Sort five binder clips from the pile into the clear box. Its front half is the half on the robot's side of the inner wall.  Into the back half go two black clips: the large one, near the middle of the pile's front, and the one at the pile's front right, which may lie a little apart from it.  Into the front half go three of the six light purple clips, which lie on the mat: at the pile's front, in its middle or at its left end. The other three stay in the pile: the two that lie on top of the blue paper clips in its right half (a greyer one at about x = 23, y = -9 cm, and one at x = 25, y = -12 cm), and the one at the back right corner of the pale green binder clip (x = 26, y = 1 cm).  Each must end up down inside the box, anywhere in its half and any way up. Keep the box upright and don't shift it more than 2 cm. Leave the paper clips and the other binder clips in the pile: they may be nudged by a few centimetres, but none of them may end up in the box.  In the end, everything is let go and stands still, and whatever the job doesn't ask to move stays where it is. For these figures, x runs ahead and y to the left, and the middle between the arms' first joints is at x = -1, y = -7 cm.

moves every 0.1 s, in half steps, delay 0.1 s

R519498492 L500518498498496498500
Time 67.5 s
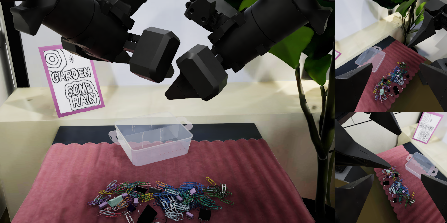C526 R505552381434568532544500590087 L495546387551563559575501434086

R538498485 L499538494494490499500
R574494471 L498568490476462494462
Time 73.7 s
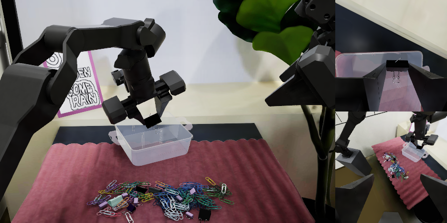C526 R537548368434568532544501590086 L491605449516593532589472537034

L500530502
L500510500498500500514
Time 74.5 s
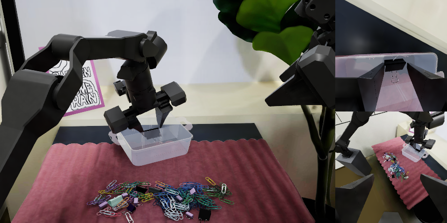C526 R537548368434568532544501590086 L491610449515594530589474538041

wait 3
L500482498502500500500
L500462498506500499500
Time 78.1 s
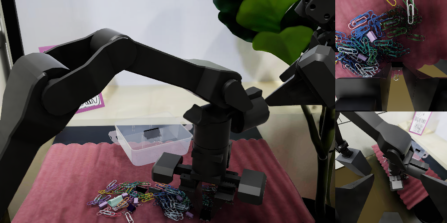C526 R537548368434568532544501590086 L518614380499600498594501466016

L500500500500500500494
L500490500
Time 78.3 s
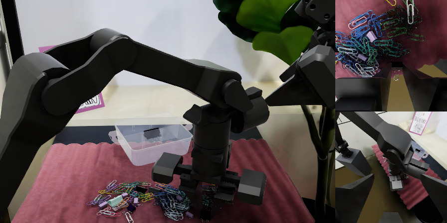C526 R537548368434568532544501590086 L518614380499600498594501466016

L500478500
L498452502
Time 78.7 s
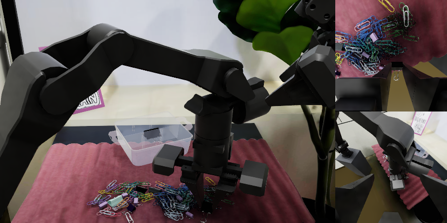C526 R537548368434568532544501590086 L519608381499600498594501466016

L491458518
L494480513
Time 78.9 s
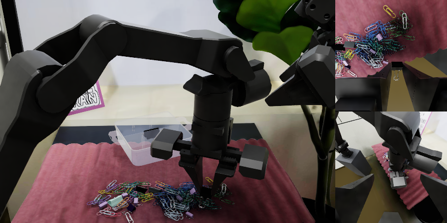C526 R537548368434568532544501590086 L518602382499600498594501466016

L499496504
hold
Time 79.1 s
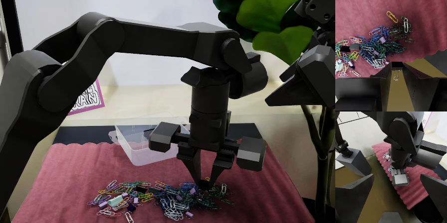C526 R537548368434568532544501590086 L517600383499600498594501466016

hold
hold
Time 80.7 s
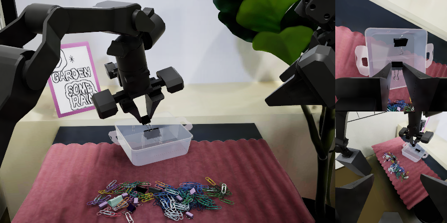C526 R537548368434568532544501590086 L486595437512596527590479537016

L479564539489498504490
L497572515487502505490
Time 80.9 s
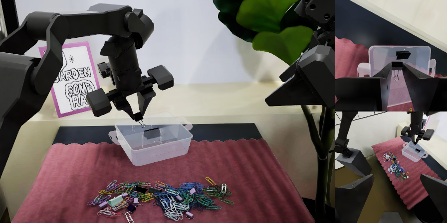C526 R537548368434568532544501590086 L483599443511596526589479540016

L499560506489500504490
L498540500493500503490
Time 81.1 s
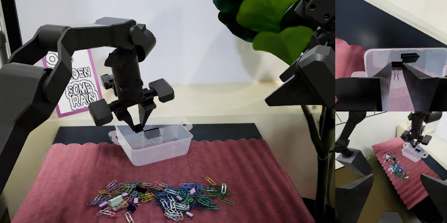C526 R537548368434568532544501590086 L483607443509597521590483540016

L500526502
L500512500498500500514
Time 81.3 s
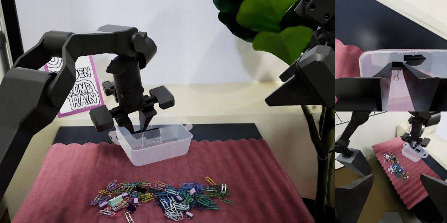C526 R537548368434568532544501590086 L483610443509598519590484540016

L500504500500500500510
L500502500500500500508
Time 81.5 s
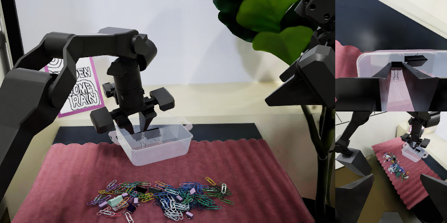C526 R537548368434568532544501590086 L483611444509598519590484540023

hold
hold
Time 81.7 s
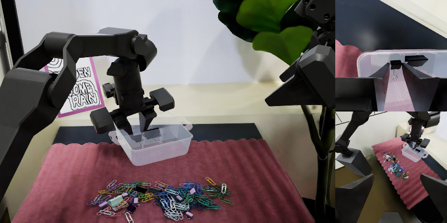C526 R537548368434568532544501590086 L483611443509598519590484540022

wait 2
L500482498502500500500
L500464498506500497500
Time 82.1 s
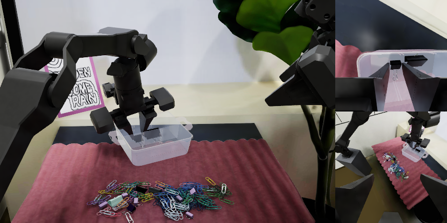C526 R537548368434568532544501590086 L483611443509598519590484540023

L500434490511500496500
L503412483515500495500
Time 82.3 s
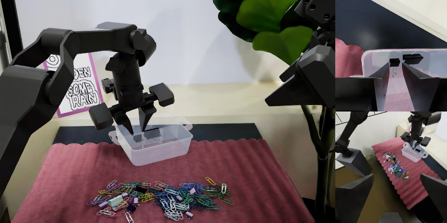C526 R537548368434568532544501590086 L483607443510597521590482540023

L519436451507496497491
L536464422500492498491
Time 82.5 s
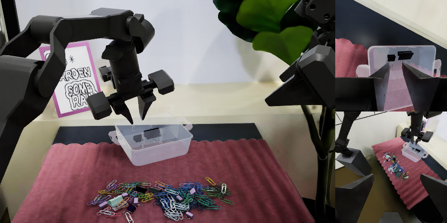C526 R537548368434568532544501590086 L483598441511596526590479539021

L550494388488482500495
L555500375482476501505
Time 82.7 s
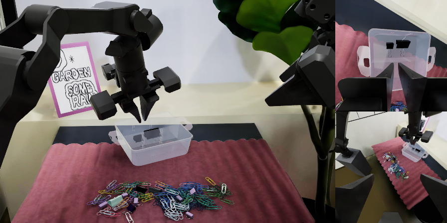C526 R537548368434568532544501590086 L489595429510597524588480544014

L558500370478470502500
L558502369476468503500
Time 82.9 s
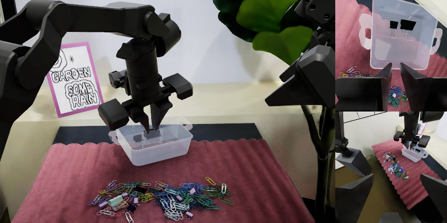C526 R537548368434568532544501590086 L493595419507598519584484552014

L555512373476468503500
L555524373476470503500
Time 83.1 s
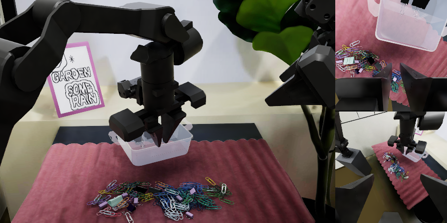C526 R537548368434568532544501590086 L499595406503599512578490562014

L550546382478474502500
L548560391482478501500
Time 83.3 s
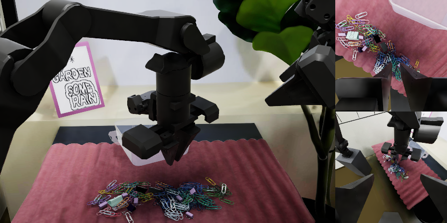C526 R537548368434568532544501590086 L504598393501600505571496570014

L534554424490486500500
L523538451496492499500
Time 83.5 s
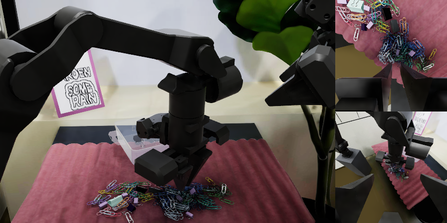C526 R537548368434568532544501590086 L508604383500600499566501575014

L510518478
L502506491
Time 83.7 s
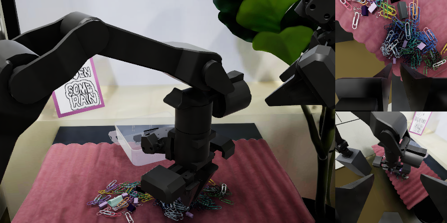C526 R537548368434568532544501590086 L510607379500600499565501576014

hold
hold
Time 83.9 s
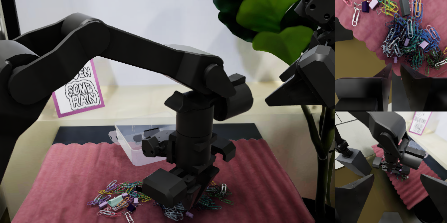C526 R537548368434568532544501590086 L510608378500600499564501577014

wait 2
L502512502
L506528501498496502500
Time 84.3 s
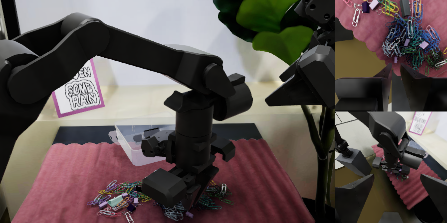C526 R537548368434568532544501590086 L510608378500600499564501577014

L504530501
L500526500
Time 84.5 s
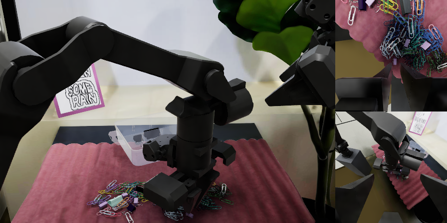C526 R537548368434568532544501590086 L511611378500600498563502577014

L500516500
L500510500
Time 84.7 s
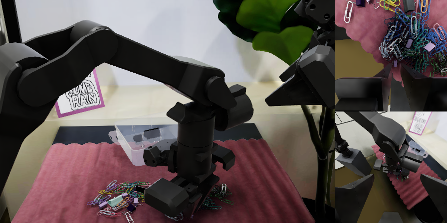C526 R537548368434568532544501590086 L511613378499600498563502578014

L500506500500502500486
L502504500500502500486
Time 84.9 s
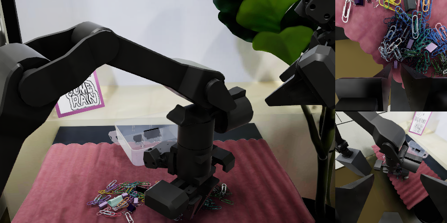C526 R537548368434568532544501590086 L511614378499600498563502578009

hold
hold
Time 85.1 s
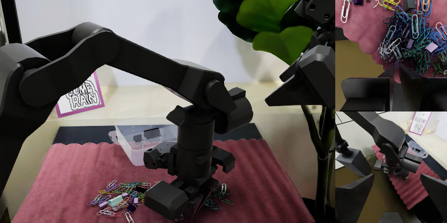C526 R537548368434568532544501590086 L511614378499600498563502577005

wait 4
L500488500
L500476500
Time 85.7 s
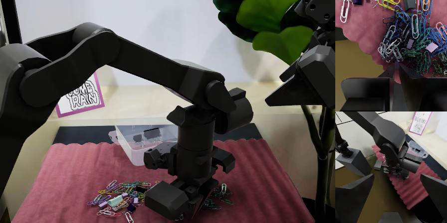C526 R537548368434568532544501590086 L511614378499600498563502577005

L498450502
L497432505
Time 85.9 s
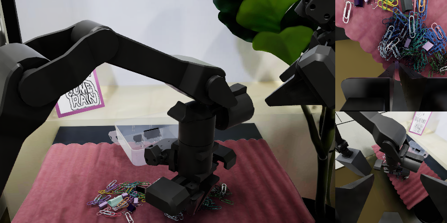C526 R537548368434568532544501590086 L511611379500600498563502577005

L496440513
L494458522
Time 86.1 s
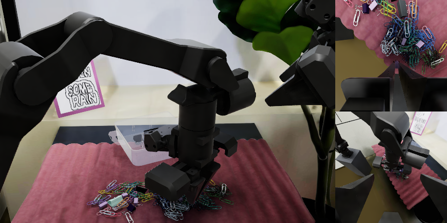C526 R537548368434568532544501590086 L511604379499600498563502577005

L496480513
L499492504
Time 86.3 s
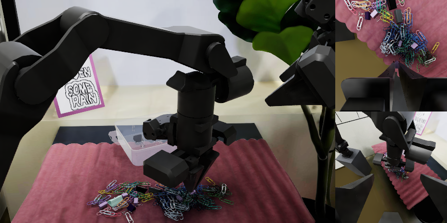C526 R537548368434568532544501590086 L510601381499600498563502577005

hold
hold
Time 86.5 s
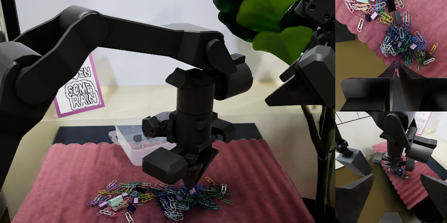C526 R537548368434568532544501590086 L510600381499600498564502577005

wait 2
L497494517504502497496
L494488534506506497496
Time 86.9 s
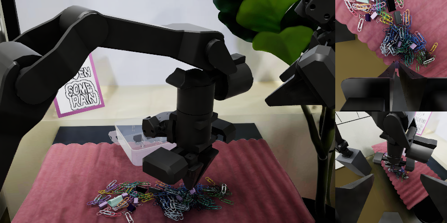C526 R537548368434568532544501590086 L510600382499600498564502577005

L487478570513516495496
L482472595520526496496
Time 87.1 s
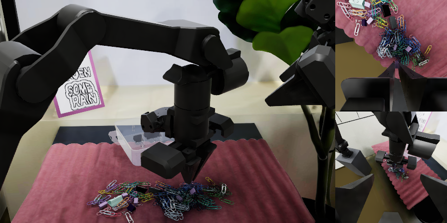C526 R537548368434568532544501590086 L510599386501600500566499575005

L477474614527536493496
L479478622531542492496
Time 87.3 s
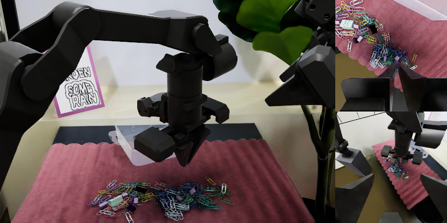C526 R537548368434568532544501590086 L508596397504600507573492568005

L478490627529540492496
L477494625527538493496
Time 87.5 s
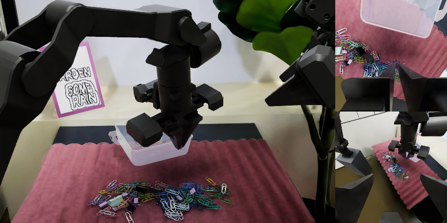C526 R537548368434568532544501590086 L506595410509598517582483555005

L479504612518526497496
L483512599510516498496
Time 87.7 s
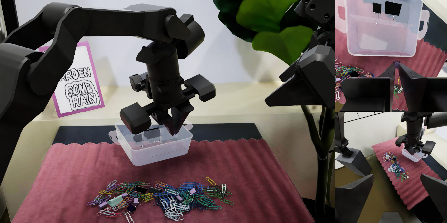C526 R537548368434568532544501590086 L503595422514596523587476543005

L490542563498506502496
L492570534489500506496
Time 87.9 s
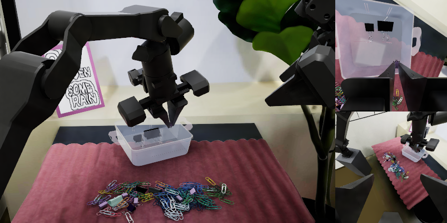C526 R537548368434568532544501590086 L501597431516596525589476539005

L501572514489500506496
L501558504491500506496
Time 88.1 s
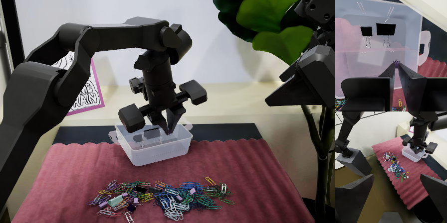C526 R537548368434568532544501590086 L501605434513597521589479540005

L502534502
L502522502
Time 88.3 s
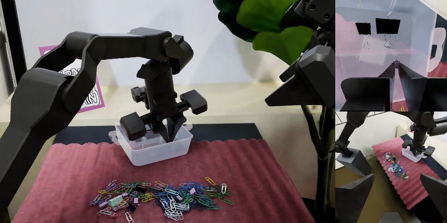C526 R537548368434568532544501590086 L501610434512598518590481540005

L500510500498500500514
L500504500498500500509
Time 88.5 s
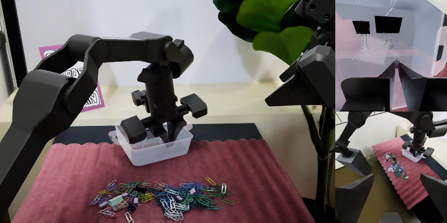C526 R537548368434568532544501590086 L501612434512598518590482540005

L500500498498500500508
hold
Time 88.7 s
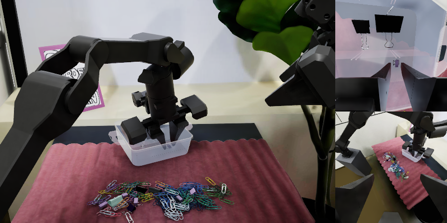C526 R537548368434568532544501590086 L501612434512598517590482540014

hold
hold
